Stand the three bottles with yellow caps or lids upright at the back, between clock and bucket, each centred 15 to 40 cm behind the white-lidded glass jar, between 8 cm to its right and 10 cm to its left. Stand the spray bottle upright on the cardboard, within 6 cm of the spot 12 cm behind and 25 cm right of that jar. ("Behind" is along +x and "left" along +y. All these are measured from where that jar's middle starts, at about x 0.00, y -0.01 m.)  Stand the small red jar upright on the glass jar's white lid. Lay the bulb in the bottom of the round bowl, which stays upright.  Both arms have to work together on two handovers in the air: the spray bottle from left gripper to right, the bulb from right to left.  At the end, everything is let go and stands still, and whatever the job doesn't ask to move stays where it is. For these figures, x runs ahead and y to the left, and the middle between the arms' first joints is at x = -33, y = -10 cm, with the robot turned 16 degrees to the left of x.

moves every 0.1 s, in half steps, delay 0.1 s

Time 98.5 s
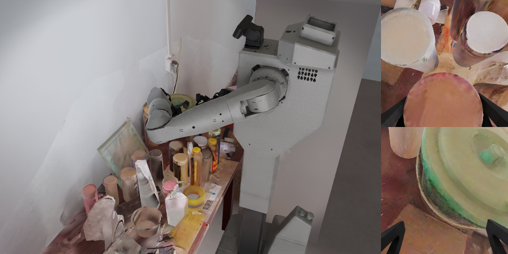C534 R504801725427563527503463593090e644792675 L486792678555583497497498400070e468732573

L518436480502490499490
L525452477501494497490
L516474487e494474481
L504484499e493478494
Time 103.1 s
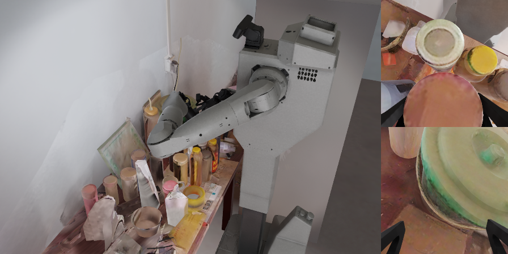C534 R504801725427563527503463593090e644792675 L511788661555583504508499400070e472733551

L499512498
L500512500
L500512500
L500500500
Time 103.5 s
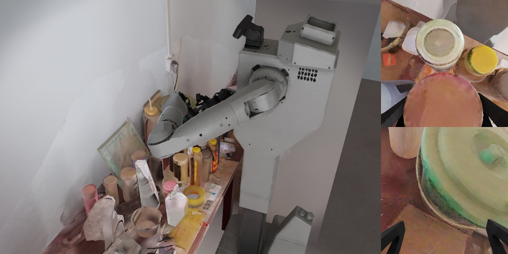C534 R504801725427563527503463593090e644792675 L511788661555583504508500400070e472733551

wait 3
L500502500500500500519
L500502500500500500519
L500502500500500500515
hold
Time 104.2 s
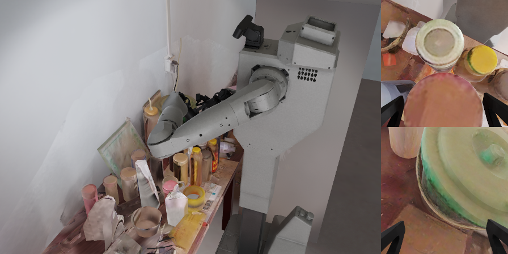C534 R504801725427563527503463593090e644792675 L511788661555583504508500400087e472733551

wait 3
L496488500
L489472500
L479454491501502504496
L468438485505504507500
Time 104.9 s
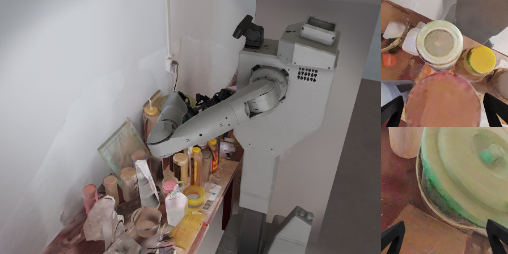C534 R504801725427563527503463593090e644792675 L510785661555583504508500400086e472731549

L472446462507508512480
L478462444509512518483
L486480428507514519493
L487490423505512517500
